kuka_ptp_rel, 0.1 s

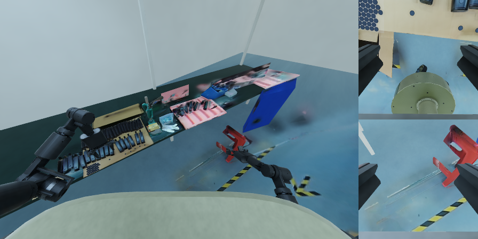R joints -99 77 100 -99 24 44 -14, 608 -411 50, 76 1 -65, 2 -100 1, 78. L joints -121 -71 113 -89 -29 110 -62, 527 479 138, 0 1 -100, 63 -78 0, 78. Torso joints 185. Base. Camera 116 -1 820, 73 0 -68, 0 -100 0

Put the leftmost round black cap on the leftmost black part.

SET_base({forward 4.8, left 1.8, turn_left -0.55})
